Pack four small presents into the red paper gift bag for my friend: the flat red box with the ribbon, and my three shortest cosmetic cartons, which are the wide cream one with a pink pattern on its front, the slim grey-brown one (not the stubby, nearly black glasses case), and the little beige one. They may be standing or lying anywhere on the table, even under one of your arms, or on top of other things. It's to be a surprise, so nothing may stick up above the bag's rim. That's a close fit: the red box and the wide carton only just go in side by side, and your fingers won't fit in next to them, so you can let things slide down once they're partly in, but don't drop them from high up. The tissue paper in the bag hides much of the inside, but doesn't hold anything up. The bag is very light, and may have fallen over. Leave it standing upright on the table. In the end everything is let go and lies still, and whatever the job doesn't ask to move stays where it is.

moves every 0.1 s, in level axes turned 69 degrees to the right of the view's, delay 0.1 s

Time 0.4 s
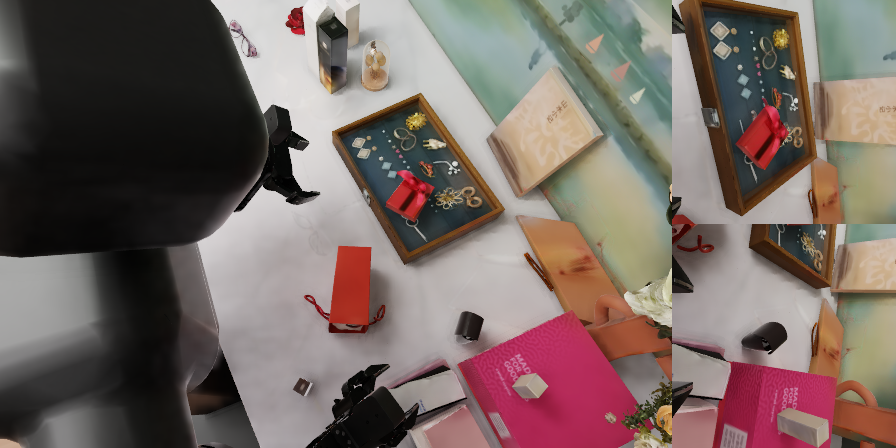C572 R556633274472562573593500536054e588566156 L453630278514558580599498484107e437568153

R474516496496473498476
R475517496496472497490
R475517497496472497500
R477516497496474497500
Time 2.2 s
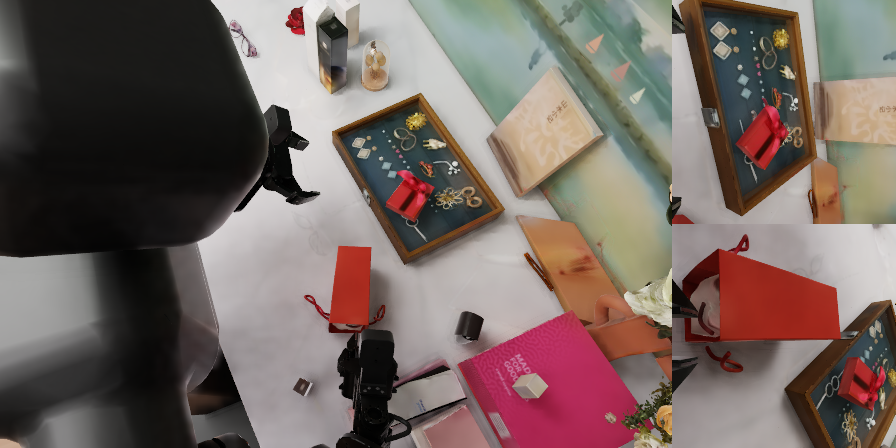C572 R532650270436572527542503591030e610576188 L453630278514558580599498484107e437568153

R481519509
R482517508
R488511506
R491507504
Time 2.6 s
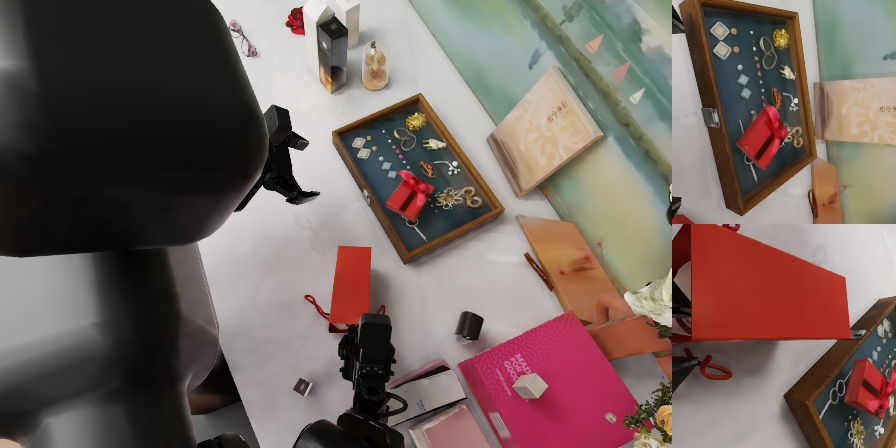C572 R526657273435571526541504591030e605581191 L453630278514558580599498484107e437568153

R495504504
R497502502
R499500502
hold
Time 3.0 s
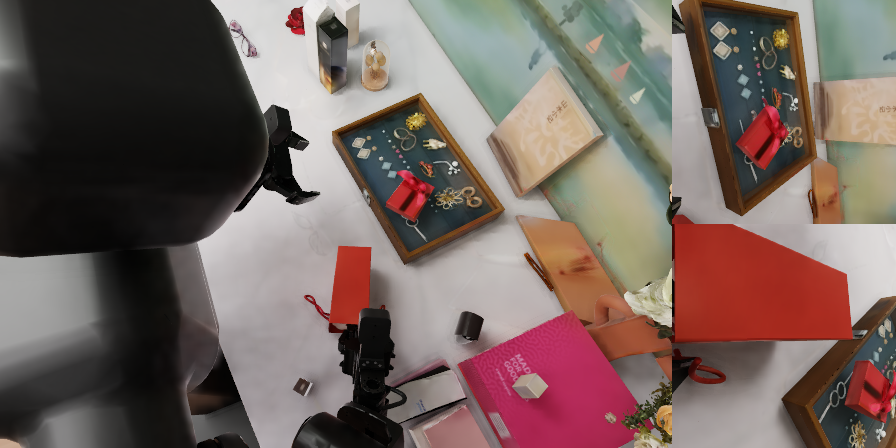C572 R525658274435571527541504591030e603582192 L453630278514558580599498484107e437568153

hold
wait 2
R499500500500500500470
R499500500500500500470
R500500500500500500482
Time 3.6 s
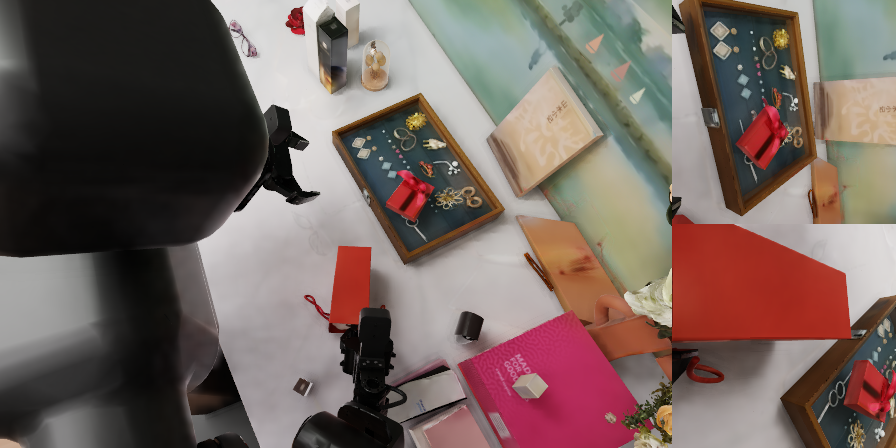C572 R524658274435571527541504591002e603583192 L453630278514558580599498484107e437568153

hold
hold
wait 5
R500494500
R500488500
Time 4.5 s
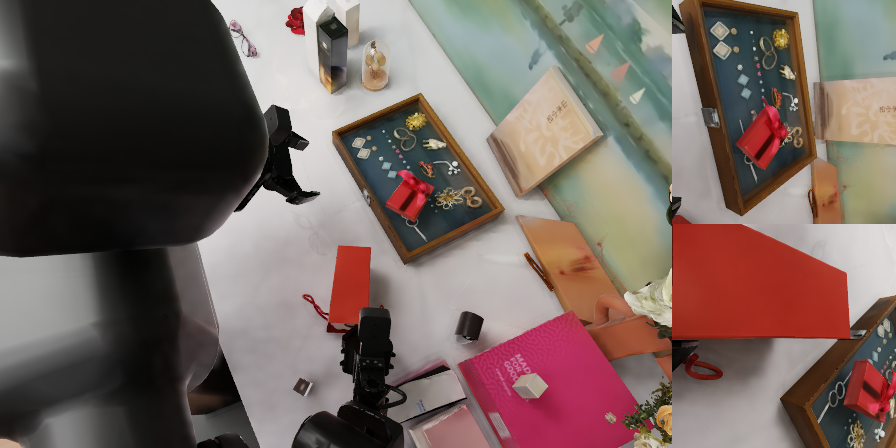C572 R524657274435572527542503591002e604582193 L453630278514558580599498484107e437568153

R498471501502496496498
R497457501504492493498
R492446504510486489498
R491446505513481484498
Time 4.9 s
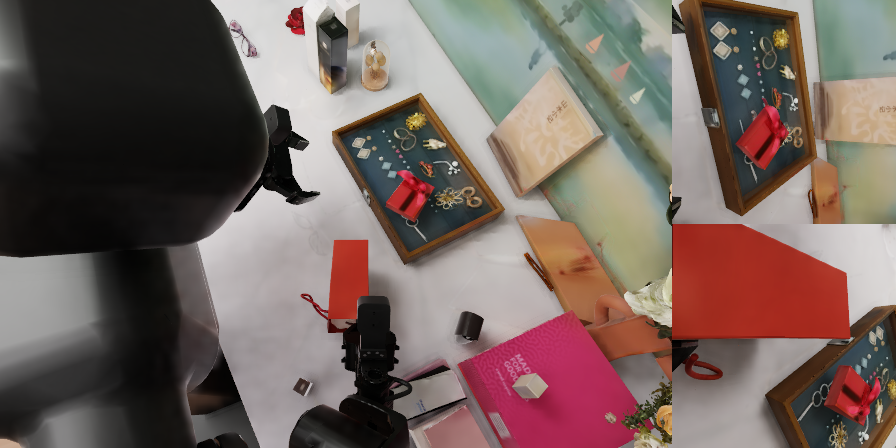C572 R525643275442577525532493595002e608580199 L453630278514558580599498484107e437568153

R487451505513479483498
R487458506513480483498
R488469505513480483498
R488476505513479482498
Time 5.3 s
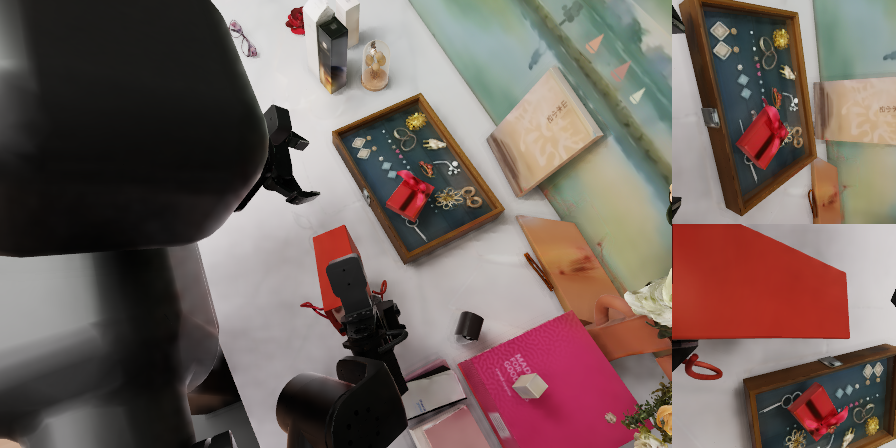C572 R521626277457587525499472596002e612577218 L453630278514558580599498484107e437568153

R490484505513479482498
R489488505513479482498
R491494505513480481498
R490496506513480482498
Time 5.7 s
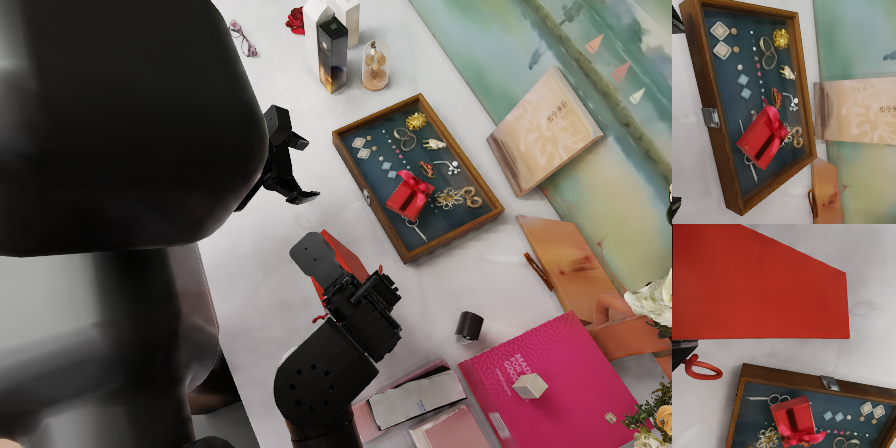C572 R518621279473591531462460584002e608574238 L453630278514558580599498484107e437568153

R491499506513480482498
R491501506513480482498
R492503505512480481498
R492503506512481481498
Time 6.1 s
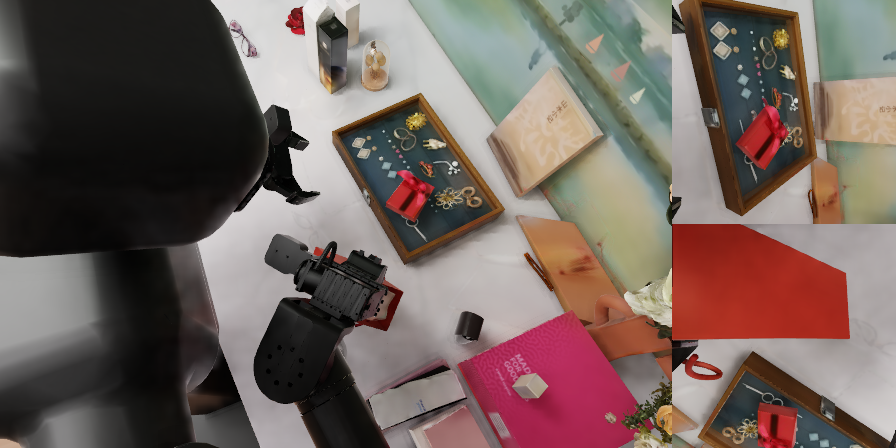C572 R515621281488590542430462560002e602572249 L453630278514558580599498484107e437568153

R492504506513481482498
R492506506513481482498
R492510505512481481498
R491511506512480481498
